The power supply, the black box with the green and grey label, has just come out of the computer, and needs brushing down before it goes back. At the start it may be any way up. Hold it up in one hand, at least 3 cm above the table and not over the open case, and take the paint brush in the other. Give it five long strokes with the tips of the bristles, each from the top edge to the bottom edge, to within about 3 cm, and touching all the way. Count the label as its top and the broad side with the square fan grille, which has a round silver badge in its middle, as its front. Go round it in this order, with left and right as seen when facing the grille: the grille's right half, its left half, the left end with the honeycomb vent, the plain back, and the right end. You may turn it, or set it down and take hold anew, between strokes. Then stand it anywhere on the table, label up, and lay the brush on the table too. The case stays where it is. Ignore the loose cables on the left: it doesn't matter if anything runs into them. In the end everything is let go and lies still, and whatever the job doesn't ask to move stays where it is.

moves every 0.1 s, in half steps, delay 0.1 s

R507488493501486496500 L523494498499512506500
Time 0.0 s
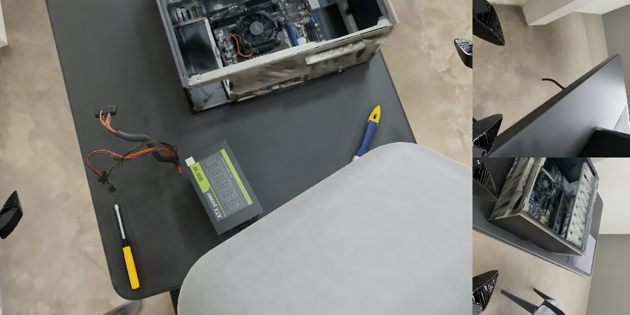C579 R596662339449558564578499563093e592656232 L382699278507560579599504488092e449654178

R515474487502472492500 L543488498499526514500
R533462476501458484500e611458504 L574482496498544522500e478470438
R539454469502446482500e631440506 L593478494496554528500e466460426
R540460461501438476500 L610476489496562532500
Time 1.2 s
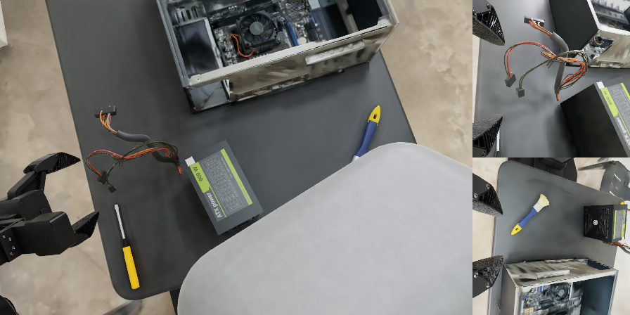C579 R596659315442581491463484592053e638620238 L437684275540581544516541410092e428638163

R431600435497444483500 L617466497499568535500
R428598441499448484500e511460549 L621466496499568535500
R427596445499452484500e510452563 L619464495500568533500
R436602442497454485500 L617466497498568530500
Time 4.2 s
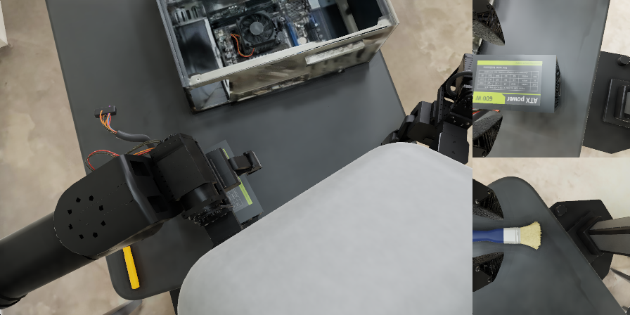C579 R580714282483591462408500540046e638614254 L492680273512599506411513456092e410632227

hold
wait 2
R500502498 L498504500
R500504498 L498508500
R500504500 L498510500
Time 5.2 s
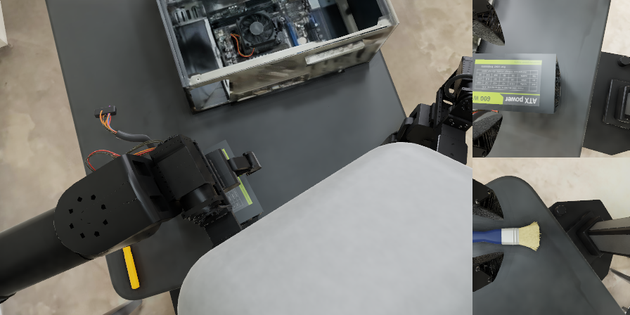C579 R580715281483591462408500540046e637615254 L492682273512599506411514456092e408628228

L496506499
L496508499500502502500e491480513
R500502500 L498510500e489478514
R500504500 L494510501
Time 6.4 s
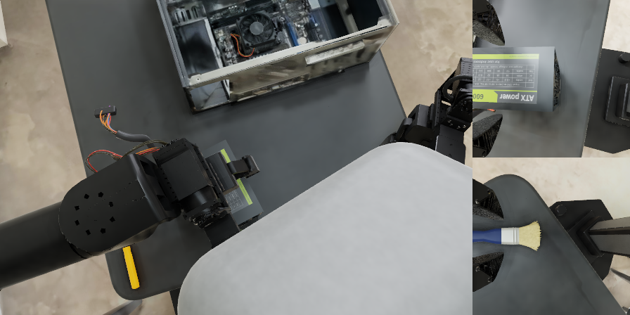C579 R580716282483591462408500540046e637616254 L491686273512599506411513457092e405623231

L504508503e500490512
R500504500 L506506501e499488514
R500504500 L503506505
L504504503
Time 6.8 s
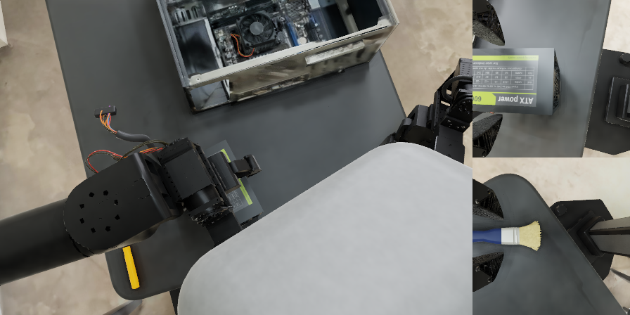C579 R580717281483591462408500540046e637617254 L492687273512599506411513457092e406622233

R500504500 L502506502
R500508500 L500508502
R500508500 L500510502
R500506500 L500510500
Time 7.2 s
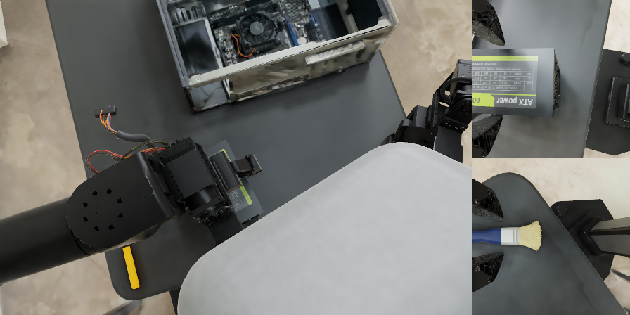C579 R580718281483591462408500540046e636617254 L492688273512599506411513457092e406622233

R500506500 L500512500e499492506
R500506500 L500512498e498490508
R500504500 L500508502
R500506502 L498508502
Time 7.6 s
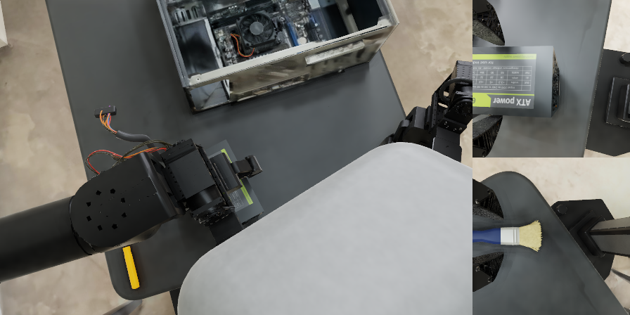C579 R580719281483591462408500540046e636618254 L492690273512599505411513457092e406621234

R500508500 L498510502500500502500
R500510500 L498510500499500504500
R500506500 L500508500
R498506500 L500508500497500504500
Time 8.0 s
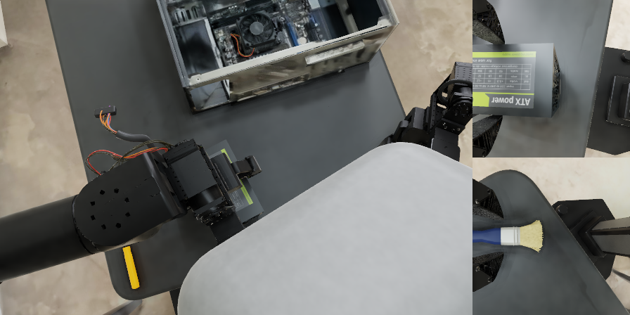C579 R580720281483591462408500540046e635619254 L492691273510599505410512457092e406622235

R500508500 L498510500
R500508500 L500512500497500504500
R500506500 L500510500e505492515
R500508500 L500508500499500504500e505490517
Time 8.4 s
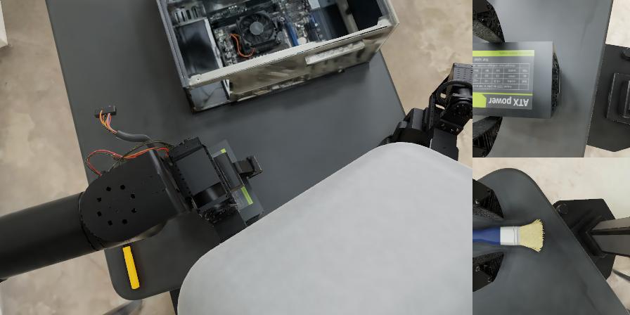C579 R580721281483591462408500539046e635620254 L492693273509600504410509457092e407622236

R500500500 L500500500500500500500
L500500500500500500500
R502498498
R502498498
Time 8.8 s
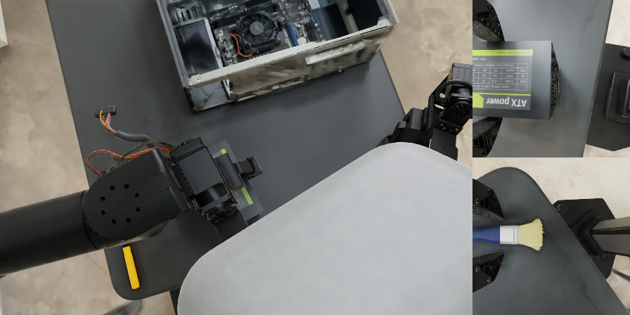C579 R580721281483591462408500540047e635620253 L492694273508600503410509456092e407621237

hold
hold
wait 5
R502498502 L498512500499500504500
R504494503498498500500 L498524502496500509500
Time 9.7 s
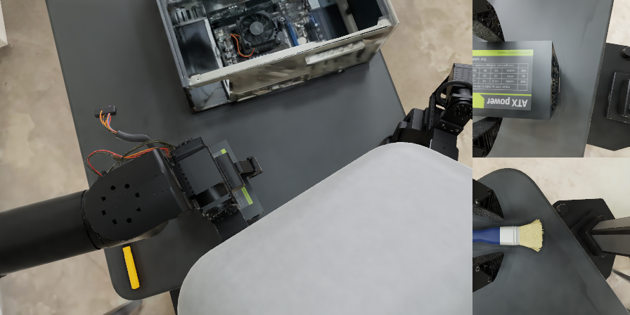C579 R580721281483591462408500540046e635620254 L492694273507600504410508456092e408621238

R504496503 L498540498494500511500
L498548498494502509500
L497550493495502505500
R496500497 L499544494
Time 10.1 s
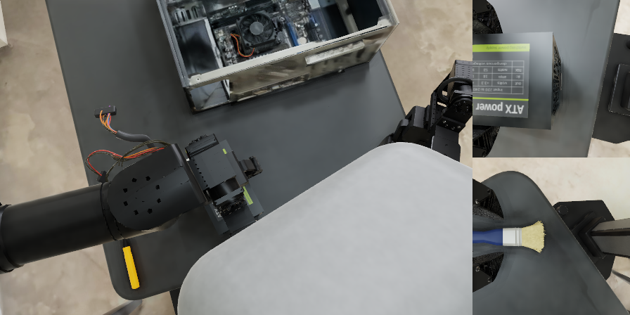C579 R581720282484591461408501539046e635620254 L491702274501600501410501457092e411624240

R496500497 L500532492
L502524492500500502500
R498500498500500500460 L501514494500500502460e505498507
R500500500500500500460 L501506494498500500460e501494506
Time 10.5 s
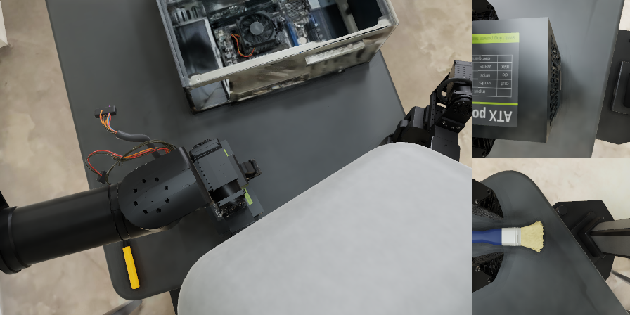C579 R580720282484591461408500539038e635620254 L491707273500600501410500457089e413625240

R500500500500500500462 L498500498498500500460
R502500500500500500481 L500500498500500500460
R500500500500500500481 L500500500500500500460
R500500500500500500481
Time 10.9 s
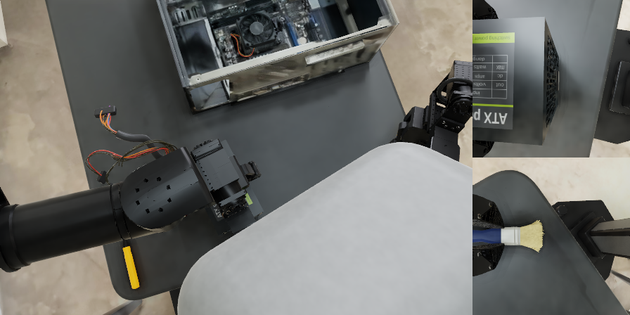C579 R580720282484591461408500539020e636618254 L491707273500600500410500457089e411623240

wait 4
R496476497502496502490 L500476500503500495490
R491452496505492505490 L502454502507502487490
R477424493512482513490 L507432514519502465490
R464406485515474517490 L509426524531502449490
R453392478518464522490 L498438522534502443490
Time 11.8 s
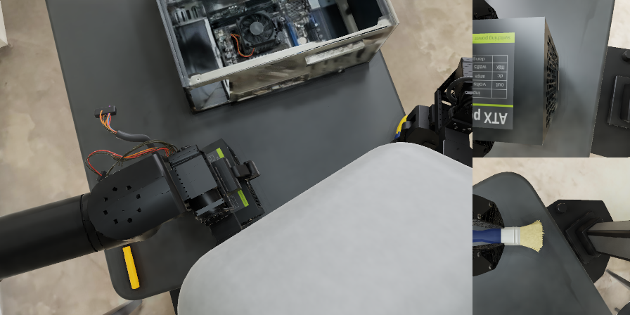C579 R576707280480592465405490528020e639607255 L493697275522597511412525459089e403618230

R448388475519460526490 L500452520533504439490
R444388475521456529490 L496456520532502441490
R446392475523454527490 L491458523531502445490
R440394474525450527490 L493456523527506444490
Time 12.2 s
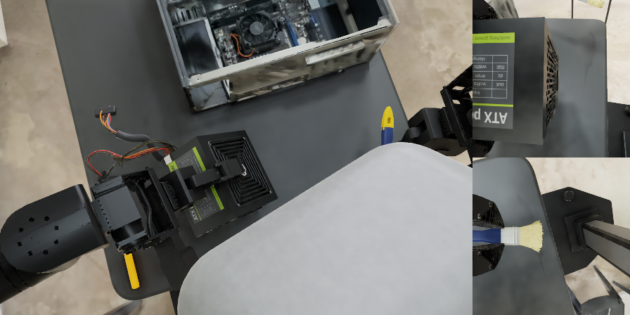C579 R563684275469591472406467497020e642585260 L494687279561573530432568473089e392608212

R438394475527448530490e485404511 L497456524525508444490
R426398481528448534490e495454497 L496456528520506449490e502510488
R427402488528448534490 L497460524513508454490e507522504
R422408495527450536490 L502462521509508463490
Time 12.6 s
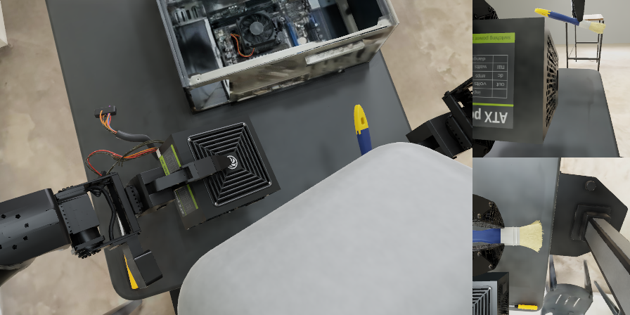C579 R549664270459587474424452457020e640570264 L494679282585541533461591487089e391607207

R421416498530452534490 L504468521508506471490
R416422500529450536490 L506478513504504482490
R416426500529444536490 L506484509502500490490
R415436508530444534490 L505484505503500495490
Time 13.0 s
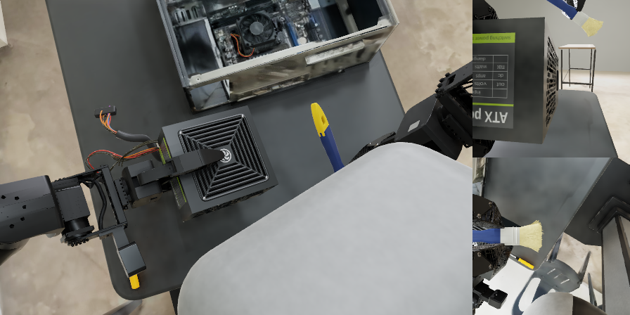C579 R532647271445579474460447425020e637566268 L493677284590530532471595490089e392610209

R413442509530444534490 L507484505
R412452511530444534490 L507486504
R411460515527444536490 L507484504
R410468521527446536490 L505486503
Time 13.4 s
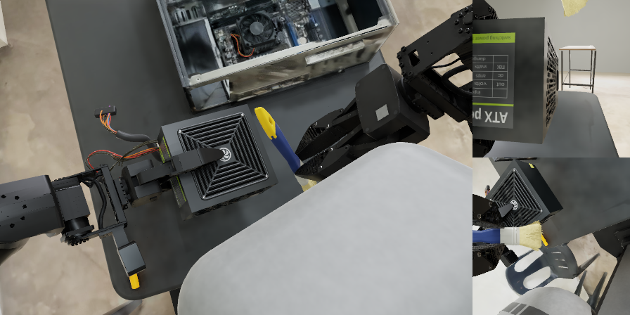C579 R513636274437569466507461408020e627556277 L494676284590529532472596491089e392610209

R409474525527446536490 L504490501
R409482527528446534490 L502496500
R406488532526446534490
R404506534524448533490
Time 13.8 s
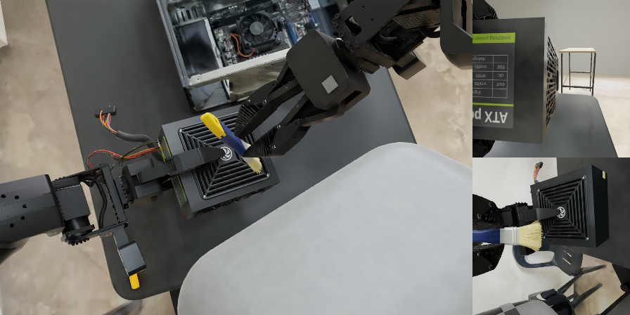C579 R494631280435561454550488414020e612555290 L494675284591528532473596491089e392610209

R404522534524450533490
R422536525519460526490
R435540520515470519490
R460540508506486509490
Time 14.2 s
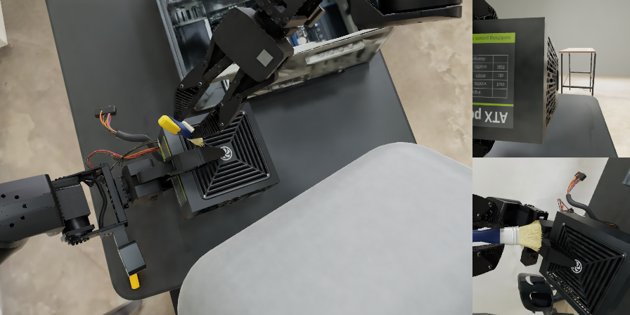C579 R479635285438556445572511431020e596561301 L494675284591528532473596491089e392610209

R478536498
R493520495
R498508498
hold
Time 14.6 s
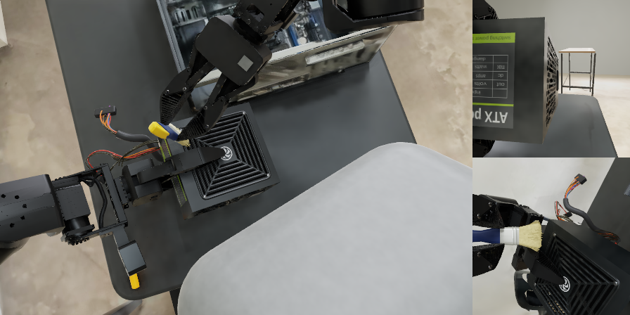C579 R475640286439555443574514434020e590566304 L494675284591528532473596491089e392610209

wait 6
R500502498
R502506500
R502508500
R502510500
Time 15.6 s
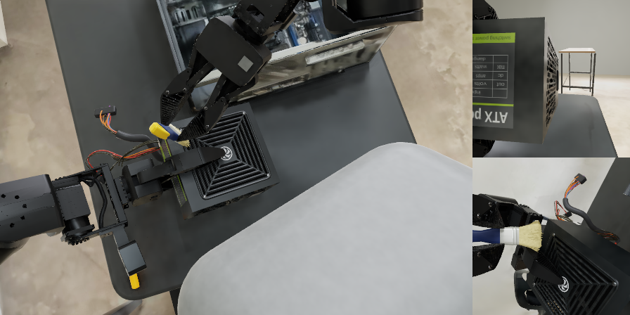C579 R475641286439555443574514434020e590566304 L494675284591528532473596491089e392610209

R498510500
R498506500
R498506502
R498506502
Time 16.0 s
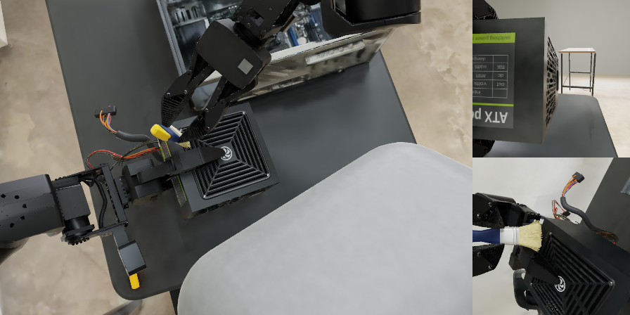C579 R475643285439555443574514434020e589567304 L494675284591528532473596491089e392610209

R498506500
R498506500
R498508500
R498508500
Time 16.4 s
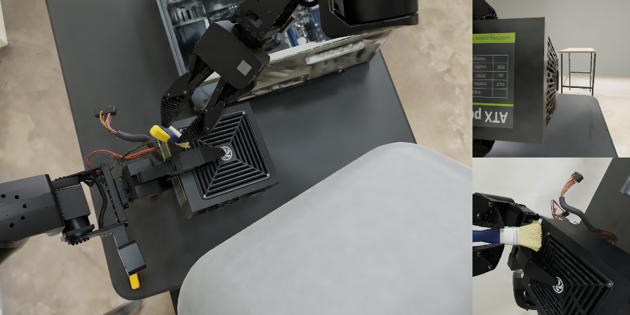C579 R475644285439555443574514434020e589567304 L494675284591528532473596491089e392610209

R498508500
R500500500
L502498498
L502496498
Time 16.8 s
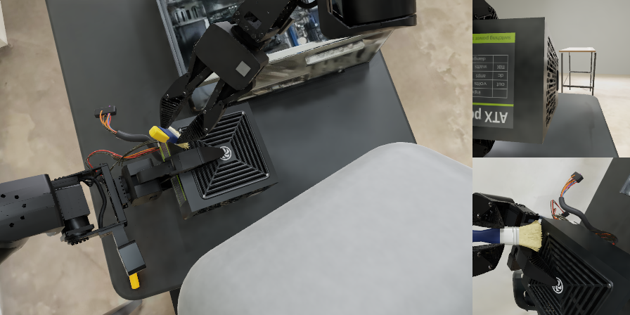C579 R474644285439555443574514434020e589568304 L494675284590528532473596491089e392610209

hold
R500502502
R502504502
R511508504
R521512508
R530514512
R533514511
R533514511
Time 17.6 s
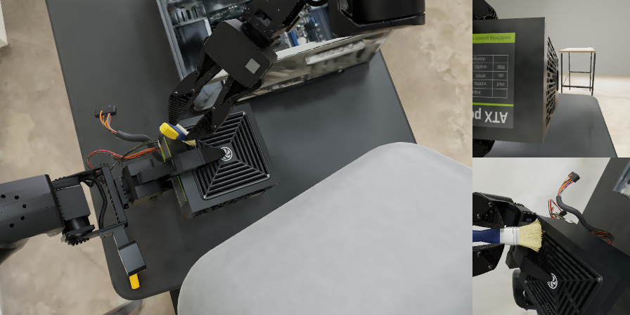C579 R479645287438555443574514434020e592568304 L494675284591528532473596491089e392610209

R529514508
R529514510
R531514510
R531518510
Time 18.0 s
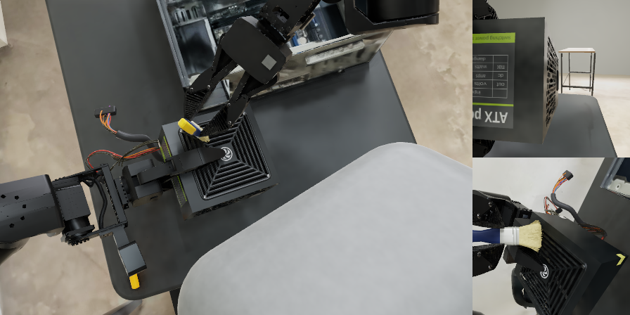C579 R484646289439555443574515434020e595569303 L494675284591528532473596491089e392610209

R531516510
R523514507
R525514509
R529514510
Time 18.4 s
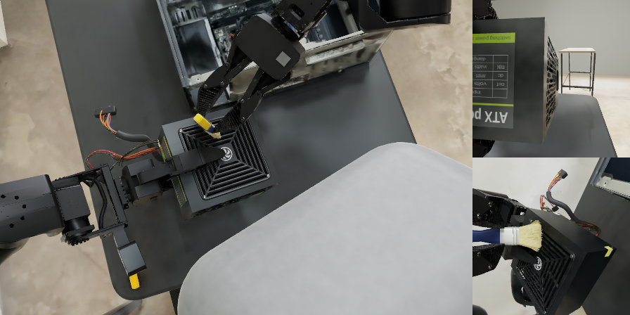C579 R488648290438555443574515434020e599570302 L494675284591528532473596491089e392610209

R535516511
R533516511
R523514507
R523514507
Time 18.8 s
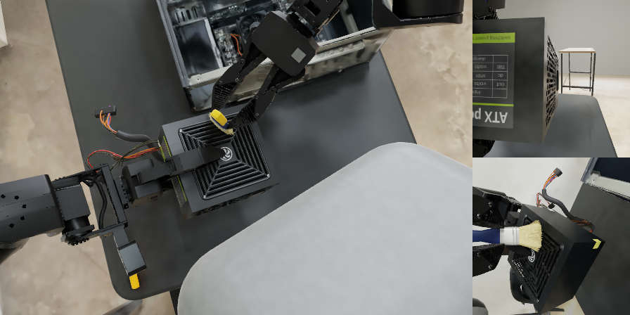C579 R492649292438555443574515434020e601571301 L494675284591528532473596491089e392610209

R529516508
R535516511
R533520511
R523516509
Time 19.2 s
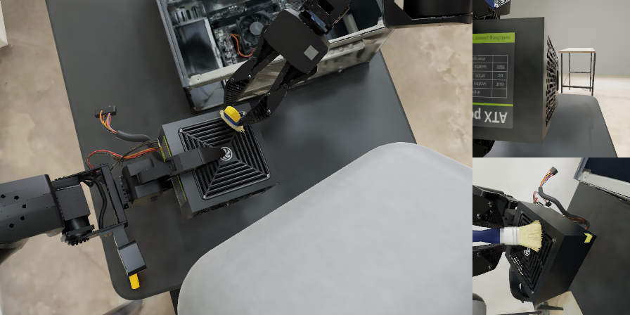C579 R497651294438555443574515434020e604572300 L494675284591528532473596491089e392610209

R523516507
R527514507
R529516508
R527514507
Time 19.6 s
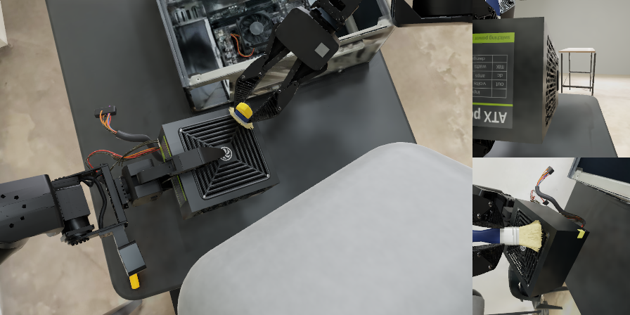C579 R501652295438555443574515434020e606573299 L494675284590528532473596491089e392610209

R519514506
R517512505
R519514506
R521514506
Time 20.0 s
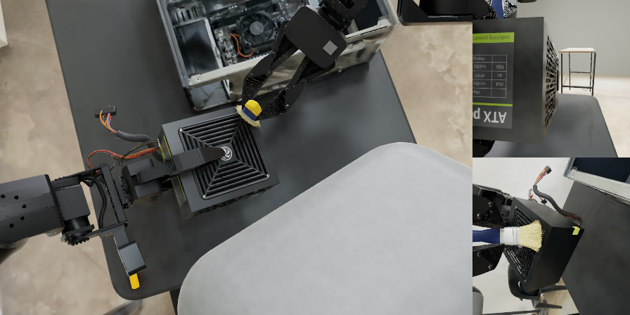C579 R504653296438555443574515434020e608573298 L494675284590528532473596491089e392610209

R516512503
R522486504
R529462508
R516464509
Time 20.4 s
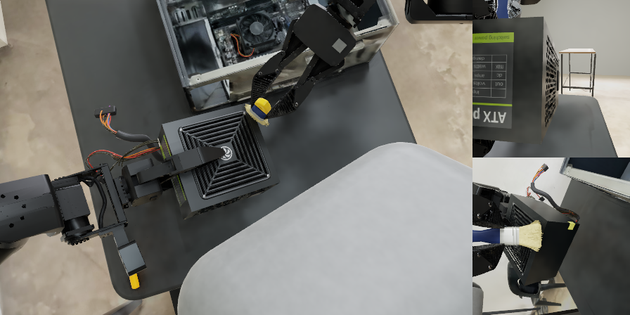C579 R508651297439555443574513434020e610573297 L494674285591527532474596492089e392610209

R501486504 L500508498
L500508498
R498502498 L498506498
R500500500 L496506497
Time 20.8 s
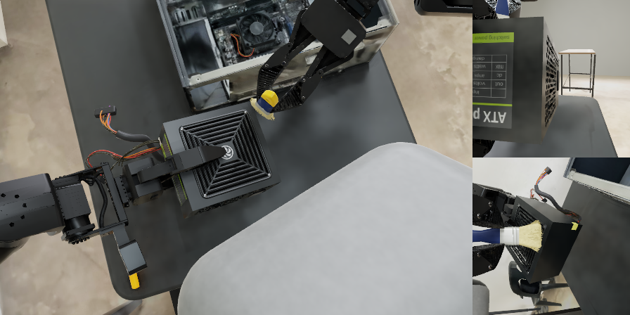C579 R508649297439555443574514434020e611571296 L494674285591527532474596492089e392610209

L498506498
L498504500
hold
hold
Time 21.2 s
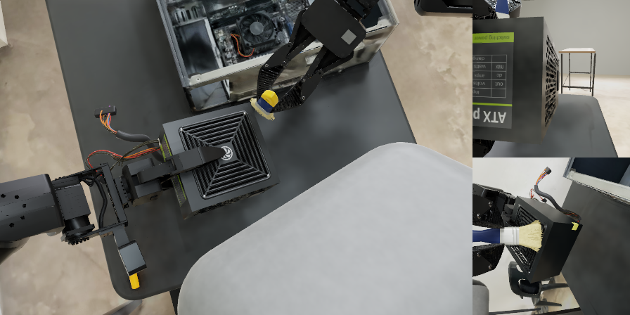C579 R508649297439555443574514434020e612571296 L494675285590528532473596491089e392610209

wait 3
R505492485
R513484468
R505474425
R490468388
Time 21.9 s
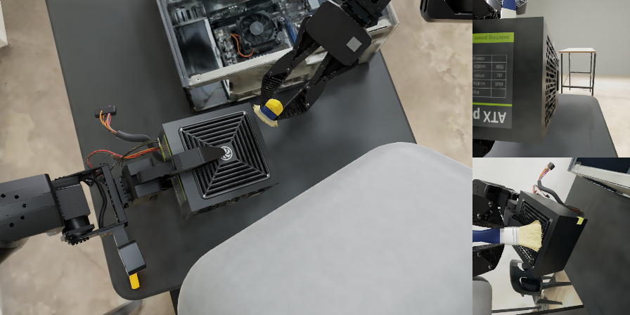C579 R509647291439556444573514433020e613569294 L494675285591528532473596491089e392610209

R442464372
R403468383
R392482409
R396496439
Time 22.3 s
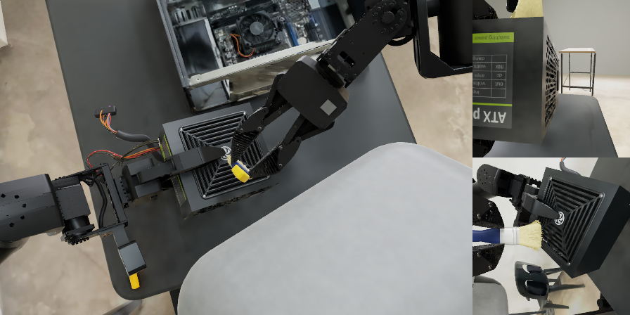C579 R493641269438555444573514433020e609563295 L494675285591528532473596491089e392610209

R427508467
R459510482
R484508497
R494502499
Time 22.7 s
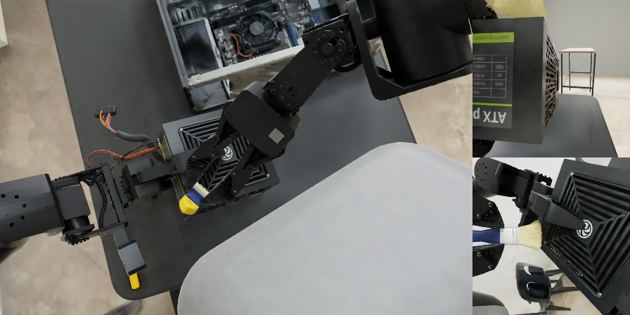C579 R483643264439555443574514434020e597561300 L494675285591528532473596491089e392610209

hold
hold
R498504500
R498506500
R498506500
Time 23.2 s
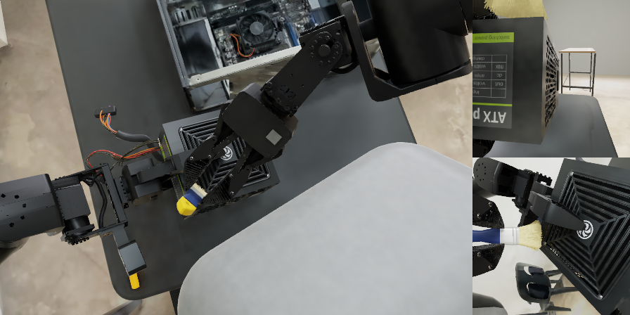C579 R483643264439555443574514434020e596561301 L494675285591528532473596491089e392610209

R498508502
R498510500
R500500500
R500500500 L502496498
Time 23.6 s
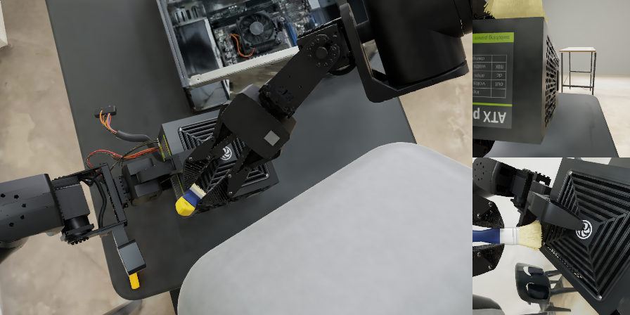C579 R482644264439555443574514434020e596562301 L494676285590528532473596491089e392610209

L502496498
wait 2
R502502500
R502504500
R511508504
R523510509
R530514512
R532514513
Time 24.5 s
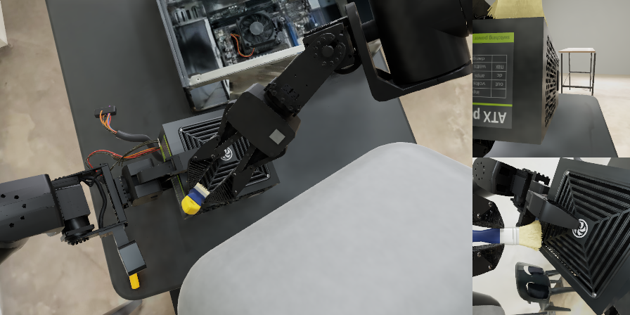C579 R485645265439555443574515434020e598562300 L494675284590528532473596492089e392610209

R532514513
R529512510
R529512510
R529516510
